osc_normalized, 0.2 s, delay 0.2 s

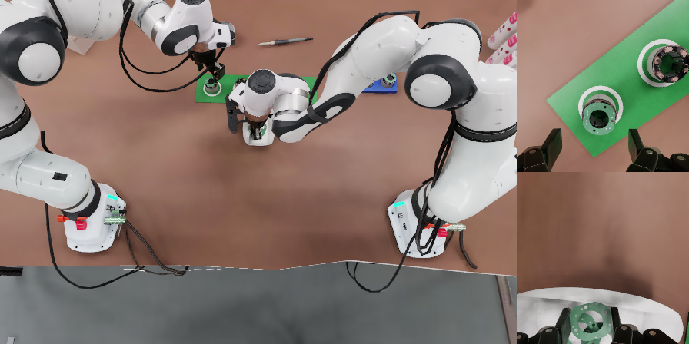R 282 16 23, 8 9 -99, 98 16 10, 42. L 452 176 98, 2 0 -100, -61 -79 -2, 64. Camera -238 3 1142, 31 -1 -95, 2 -100 1

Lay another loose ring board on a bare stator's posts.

[0.004, -0.005, 0.165, 0.000, 0.000, 0.000, 0.29, 0.000, 0.000, 0.000, 0.000, 0.000, 0.000, -0.49]
